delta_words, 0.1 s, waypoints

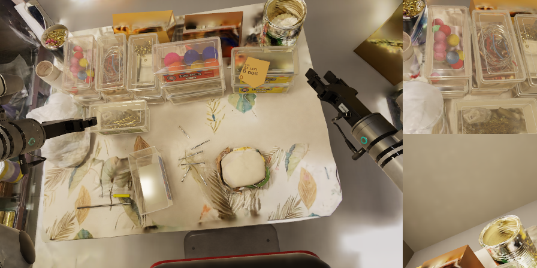R 196 523 266, -34 34 88, 85 51 13, 50. L -330 525 188, 8 89 46, 100 -9 0, 53. Camera 715, -11 96 28, 99 11 0

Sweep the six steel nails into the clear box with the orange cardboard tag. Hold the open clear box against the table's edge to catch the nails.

R left 31 down 7 near 17 tipnear 5 cw 5 tipleft 11 close 7 L right 15 down 16 near 14 tipnear 12 ccw 3 close 6
